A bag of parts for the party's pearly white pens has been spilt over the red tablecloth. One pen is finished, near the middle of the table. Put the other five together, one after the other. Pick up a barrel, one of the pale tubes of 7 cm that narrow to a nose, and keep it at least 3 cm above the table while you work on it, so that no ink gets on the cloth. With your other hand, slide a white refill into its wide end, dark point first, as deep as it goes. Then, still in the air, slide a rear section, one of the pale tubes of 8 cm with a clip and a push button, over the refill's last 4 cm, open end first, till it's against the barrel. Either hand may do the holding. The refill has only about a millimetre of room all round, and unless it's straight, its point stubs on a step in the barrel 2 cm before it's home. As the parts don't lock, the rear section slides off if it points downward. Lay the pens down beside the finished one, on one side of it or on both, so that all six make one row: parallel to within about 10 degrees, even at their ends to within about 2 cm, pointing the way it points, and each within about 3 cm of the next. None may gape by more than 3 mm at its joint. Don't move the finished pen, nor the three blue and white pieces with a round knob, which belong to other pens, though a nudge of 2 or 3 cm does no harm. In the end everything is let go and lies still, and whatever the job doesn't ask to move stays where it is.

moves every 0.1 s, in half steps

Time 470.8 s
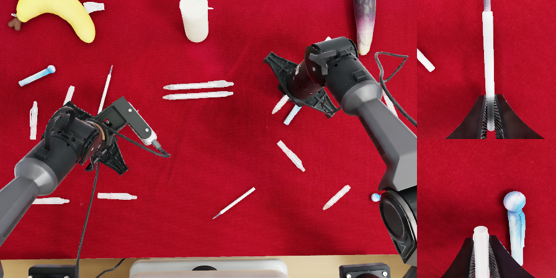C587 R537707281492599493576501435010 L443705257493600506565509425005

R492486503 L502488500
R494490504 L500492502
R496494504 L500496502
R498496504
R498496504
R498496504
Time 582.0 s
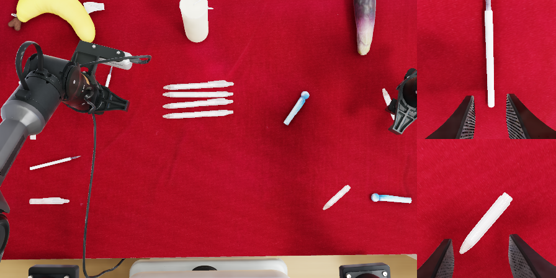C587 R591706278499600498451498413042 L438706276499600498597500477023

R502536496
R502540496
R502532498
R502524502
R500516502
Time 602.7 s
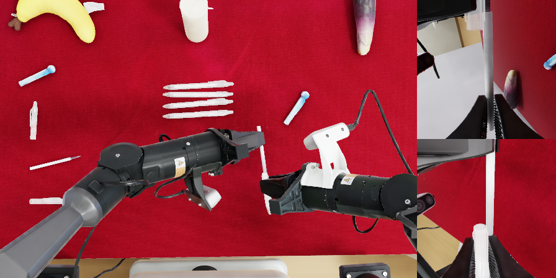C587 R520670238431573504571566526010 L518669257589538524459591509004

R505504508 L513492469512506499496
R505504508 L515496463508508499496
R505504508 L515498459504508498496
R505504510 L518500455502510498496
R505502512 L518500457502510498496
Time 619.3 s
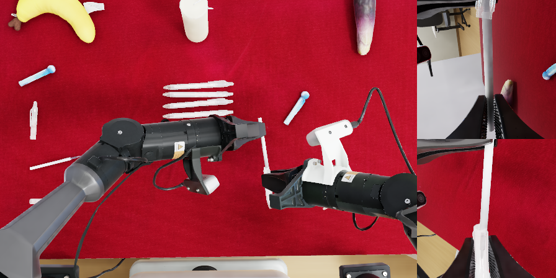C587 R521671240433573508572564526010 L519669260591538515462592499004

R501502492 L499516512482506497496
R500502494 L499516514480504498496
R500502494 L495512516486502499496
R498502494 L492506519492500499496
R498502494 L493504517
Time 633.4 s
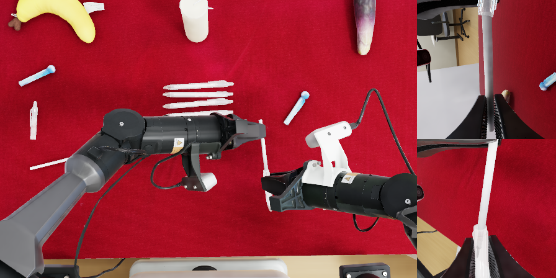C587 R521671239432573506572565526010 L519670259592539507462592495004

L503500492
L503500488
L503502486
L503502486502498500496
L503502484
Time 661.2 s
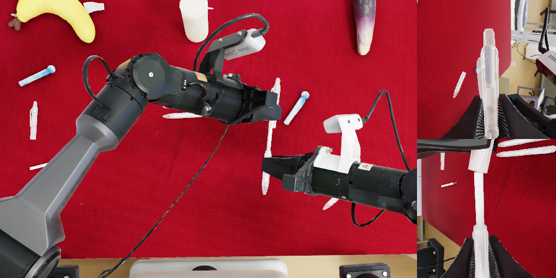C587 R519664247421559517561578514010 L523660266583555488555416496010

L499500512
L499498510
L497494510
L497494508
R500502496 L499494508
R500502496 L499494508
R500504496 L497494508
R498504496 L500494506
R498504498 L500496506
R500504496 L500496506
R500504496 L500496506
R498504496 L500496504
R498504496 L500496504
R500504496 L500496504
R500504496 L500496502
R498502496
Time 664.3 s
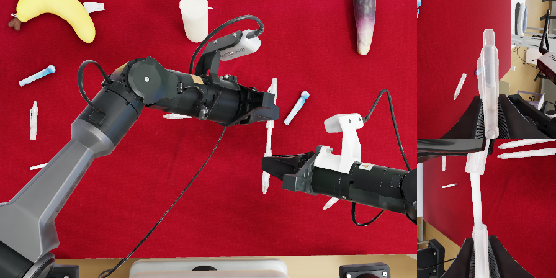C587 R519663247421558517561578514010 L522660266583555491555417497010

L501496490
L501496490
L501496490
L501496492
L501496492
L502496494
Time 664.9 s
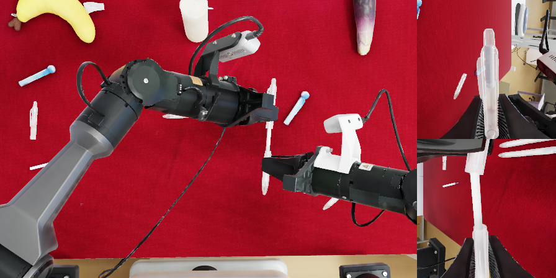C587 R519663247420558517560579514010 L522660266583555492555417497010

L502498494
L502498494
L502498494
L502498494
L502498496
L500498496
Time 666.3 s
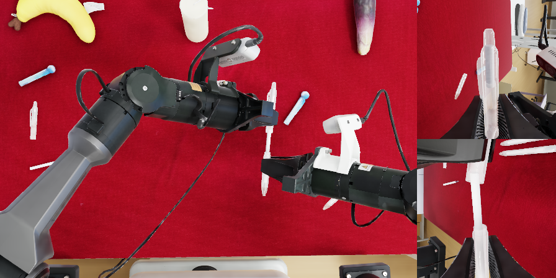C587 R519663246420558516560579515010 L522659264583555493555416494010

L501500490524496498490
L501502490526494498490
L501502488526494498490
L501504488524494498490
L501504488516496497490
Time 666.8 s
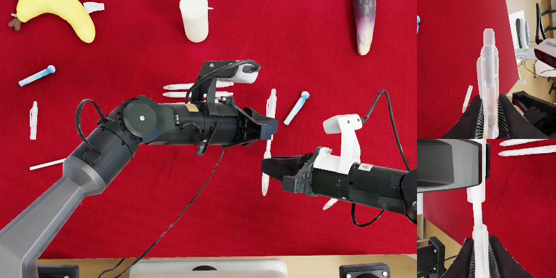C587 R519663246420558516560578515010 L522659261584554506554418481010

L499506490508498499490
L499504492
L499506490
L498504494
L499504492
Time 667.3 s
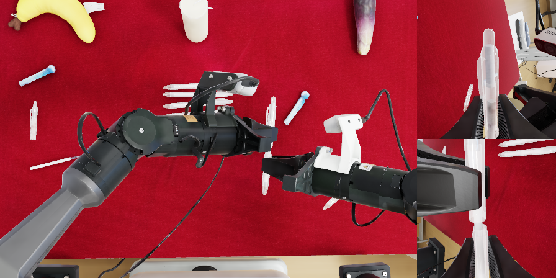C587 R519663247421558517560578514010 L522660258584553507553418479010

L497506492
L499504492
L499506490
L499506490
L499506492
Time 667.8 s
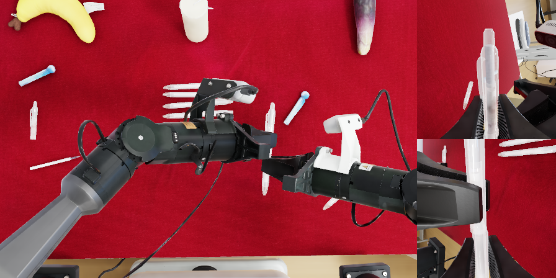C587 R519663246420558517560578514010 L522660256584553507553418479010

L499504492
L499504492
L499504492
L498506494
L500506494
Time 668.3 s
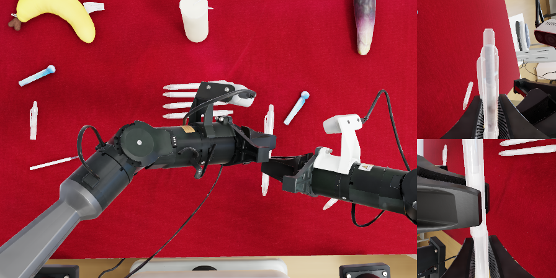C587 R519663246420558516560579514010 L521660255584553509553418479010

L500506494
L500506494
L500506494
L500506494
L500504494
L500504494
L500504496
L500504496
L500504496
L500504496
L500504496
L500504496
L500502496
L500502496
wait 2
L502500504
L501498510
L501498510500500500514
L501498510500500500512
L501498508500500500510
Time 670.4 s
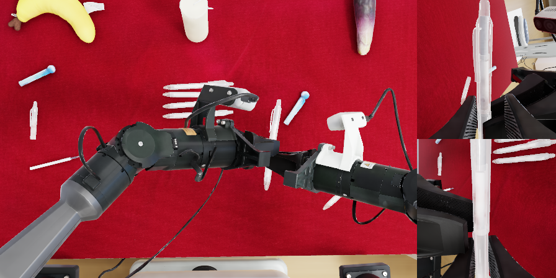C587 R521664249422560520562577513010 L522660253585553505553418479020

R491496487498494504491 L498500522
R487494483498492504491 L496500528504492500500
R489494483498492504491 L496500528504492500500
R489494485498494504491 L484496527502494500500
R491494487498494504491 L474490526502494500500
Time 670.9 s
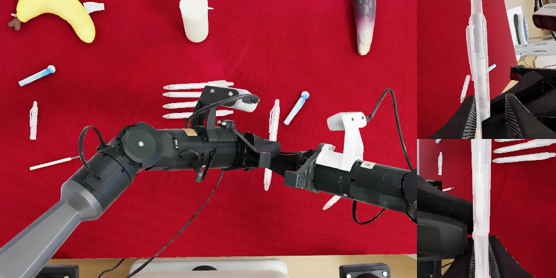C587 R520664248421559519562578513010 L522660253585553505553418478021

R493496489 L465486515
L459480505
L464484479
L469492459
L479504438
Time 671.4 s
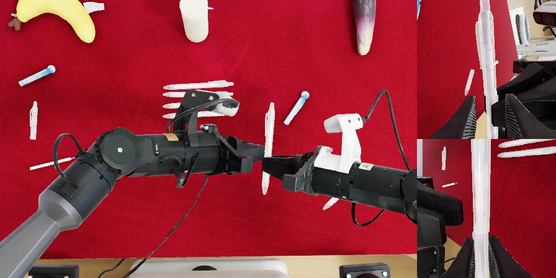C587 R519663247420558517560578514010 L515659249584554505554418479021

L487508433
L494504453
L501506464502494498500
L504506472502494498500
L504506480504494498500
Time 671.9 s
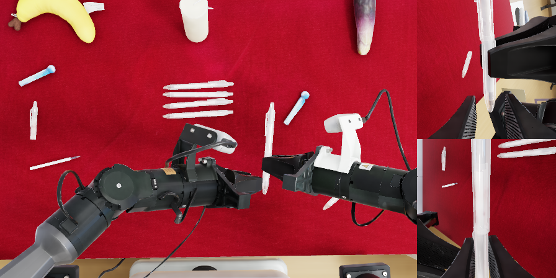C587 R519663247421558517561578514010 L515661238584554505553418479021

L509508493504494498500
L514506505504494498500
L513506509
L513510511
L513512515
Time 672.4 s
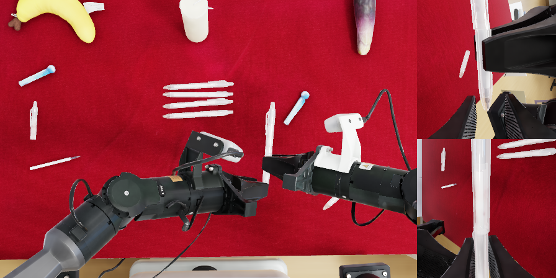C587 R520663247421558518561578514010 L518663237585553506553418478021

L515510517
L511508517
L511506515
L511506515
L507504515
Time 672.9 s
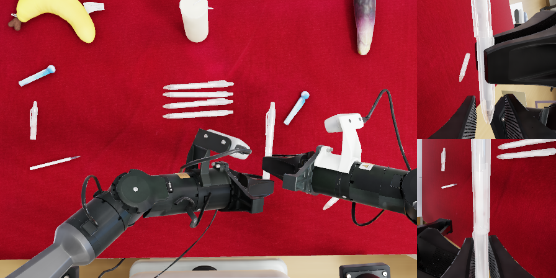C587 R520663247421558518561578514010 L520664238585553506553418478021

L503502512
L501502512
L501502512
L501500512
L499500512
L499500510
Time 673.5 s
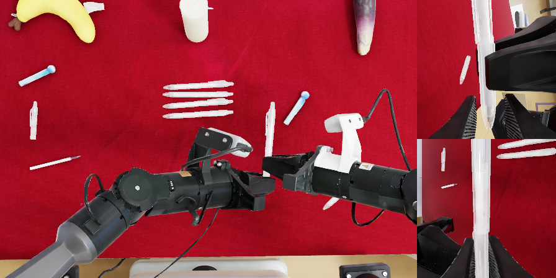C587 R520663247421558518561578514010 L521664239585553507553418479021

L500500506
hold
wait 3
L500502502
L498502504
L498502504
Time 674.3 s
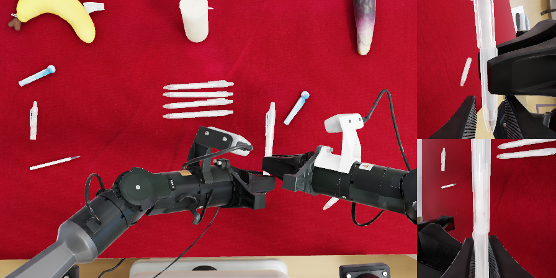C587 R520663247421558518561578514010 L521665239584553508553418479021

hold
L500500502498500500478
L500500502498500500478
L498500502498500500490
L500500500498500500490
L500498500498500500490
R500500500500500500514
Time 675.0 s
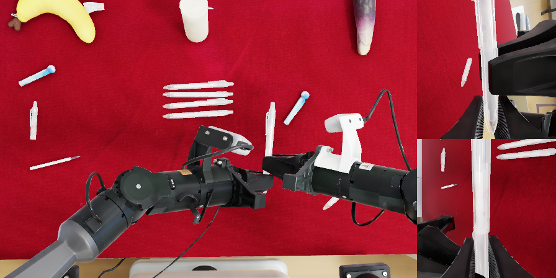C587 R520663247421558518561578514010 L521665239584553508553418478010

R500500500500500500513
R500500500500500500510
hold
L500502496
hold
R518488495
R537474491
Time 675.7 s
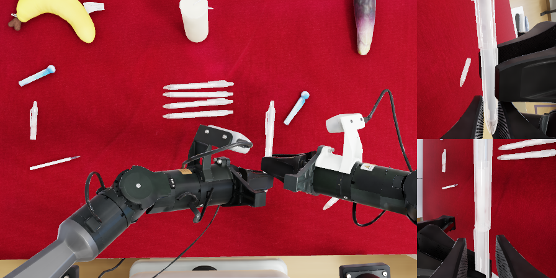C587 R521662247421558519560578514022 L521664240585553508553418480010

R546488482489502493500 L485512507501510514490
R548512476477504488500 L473522514500518526490
R546534474468510479500 L462530521499524536490
R546546474464514475500 L458534523499528540490
R546554474464516473500 L456536523501528540490
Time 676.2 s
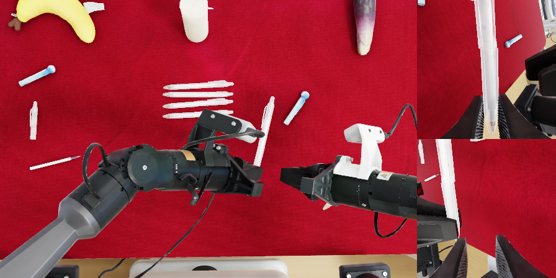C587 R529666242428568512568573498022 L516669243574567496563429470010

R548558474464518471500 L454536520503528540490
R550560476464522469500 L454536522505528539490
R554564476465524467500 L456536523507530539490
R556564478467526465500 L456536526509530537490
R558566479469526463500 L454536526509532535490
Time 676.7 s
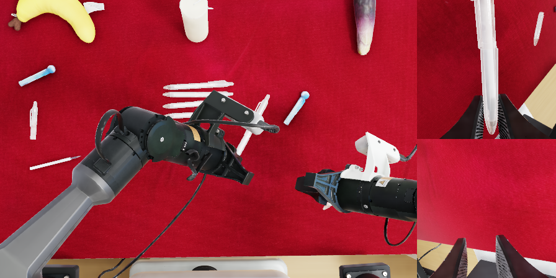C587 R538676236444582504579555473022 L507676247551585485571449451010

R560564479471526464500 L454536526511532533490
R562562481473528462500 L454534528514532531490
R564560483477530462500 L456534528516534529490
R563560485479530460500 L455534530518536528490
R567558489483530461500 L455536530518538526490
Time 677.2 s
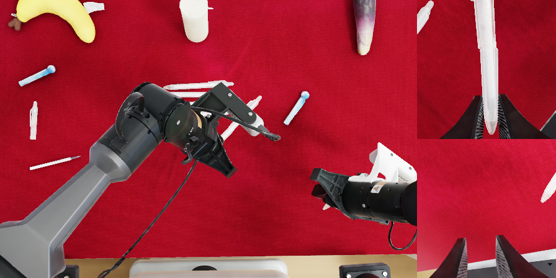C587 R549687232465594497581529450022 L497683253528595484565469431010

R569556492485532459500 L455536530518538524490
R569554496489532459500 L457536531518540522490
R568554498493532459500 L457538531518540520490
R566558501499532462500 L457538533519542518490
R564562505503530462500 L459540533519542516490
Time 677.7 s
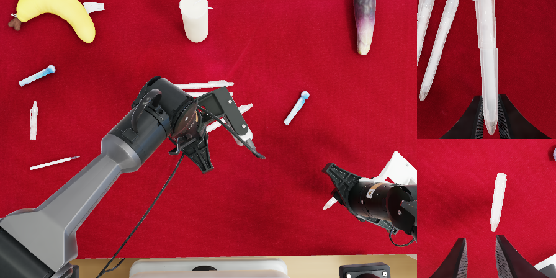C587 R562698231490599497573505432022 L488691258509599489545486412010

R548558506504522472500 L459544533519544514490
R530548504503514482500 L461546531517542511490
R516532503503506490500 L474536524513530507490
R508518503 L480532520510526505490
R506510500 L485530517508524503490
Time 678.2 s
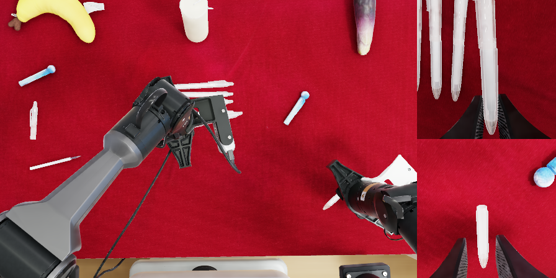C587 R566704231499600499567500426022 L481698262500600495522495403010

R506508500 L485530515508522503490
R504506498 L487528513506520502490
R504506498 L491522511506514502490
R504504498 L495520508504508500490
R502504498 L498520506504506498490
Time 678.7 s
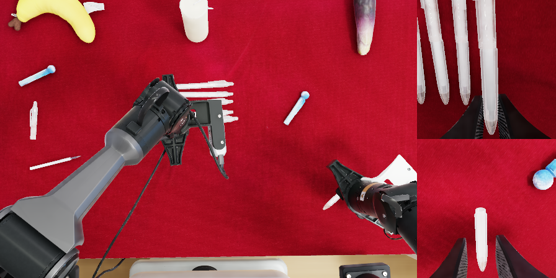C587 R567705231500600499567499426022 L479702264498600497511498401010

L498522506
L500522506502504500490
L500520504
L500514504
L502506506
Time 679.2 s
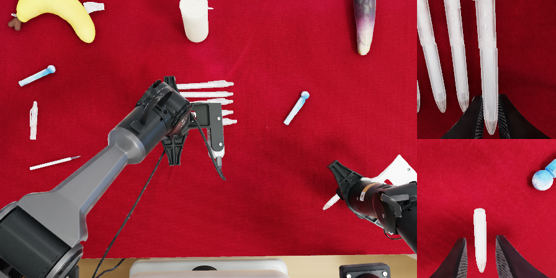C587 R567705231501600499567499426022 L479705264497600497508497400010

L502504506
L502502504
L504502504
L502502504
hold
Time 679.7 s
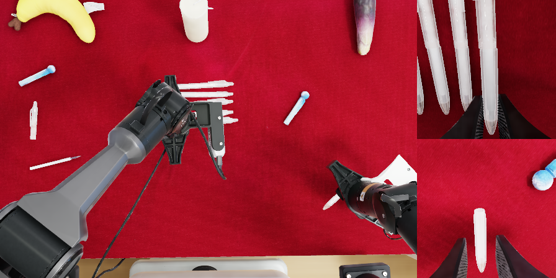C587 R567705231501600499568499426022 L479705264498600498508498400010

hold
hold
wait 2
L498512500500502500490
L496526500
L494536500
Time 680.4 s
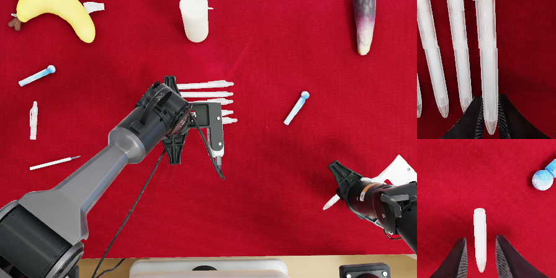C587 R567705231501600499568499426022 L479707264498600498508499400010

L494540500
L496534502
L498528502
L500518502
L500514500
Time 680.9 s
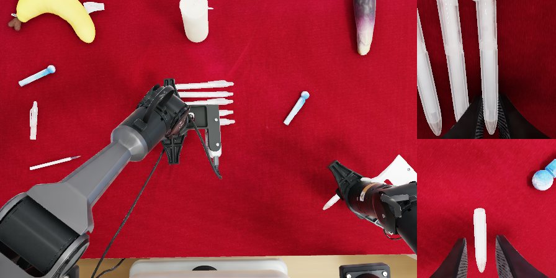C587 R567705231501600499568499426022 L478713264498600498507499400010

L502510500
L502510500
L504510500
L504508500
L504508500
L506506500
L506506500500500500514
L504506500500500500507
L504506500
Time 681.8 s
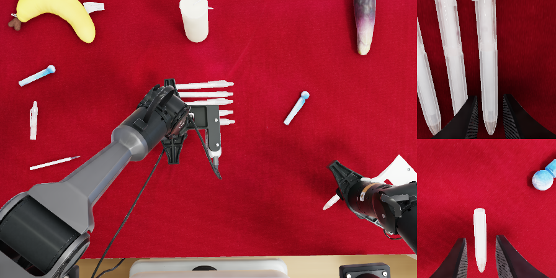C587 R567705231501600499568499426022 L478713265498600498507499400017

L506504502
L506504502
L504504500
L504504498
L502488498
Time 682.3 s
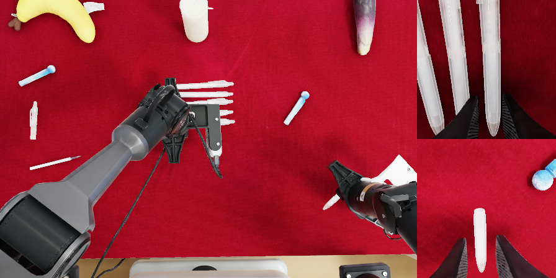C587 R567705231501600499568499426022 L478713265498600499507499400017

L502472498
L502456498
L502442498
L490436501500486498500
L478438504502474498500
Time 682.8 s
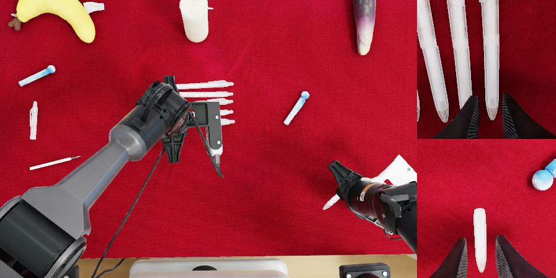C587 R567705231501600499568499426022 L478708265498600498510499400017

L473452506502470498500
L474466504500472498500
L474474500498476500500
L474478498498478500500
L474476498500478500500
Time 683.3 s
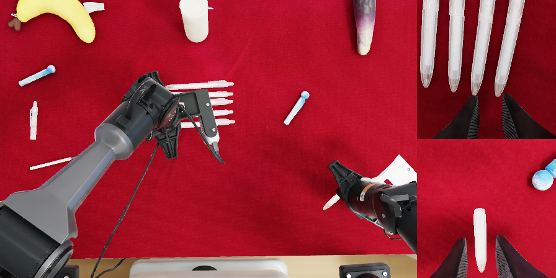C587 R567705231501600499568499426022 L474704267498600499526499404017

L480478498500482500500
L486480499500490498500
L490482499
L492482497
L494482498
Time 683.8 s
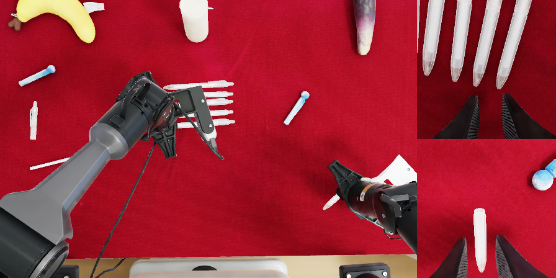C587 R567705231501600499568499426022 L472704267498600499532499405017

L494482498
L496486498
L498492498
L498496498
hold
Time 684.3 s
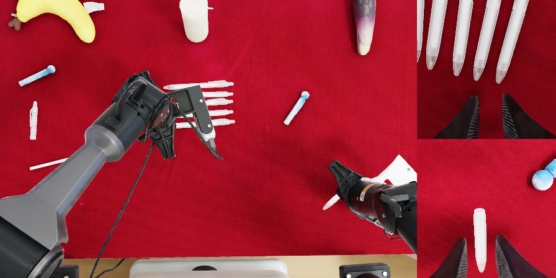C587 R567705231501600499568499426022 L472702266499600499532500405017

hold
hold
hold
L486496501500482500500
L470492504500466500500
L457492505500454500500
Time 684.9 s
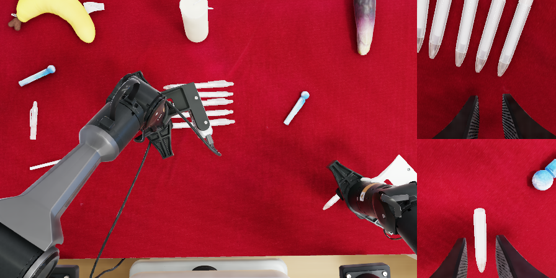C587 R567705231501600499568499426022 L470701266499600499537499407017

L455492506500448500500
L455492504500448500500
L457492505502448500500
L458494503502448500500
L458494503502448500500
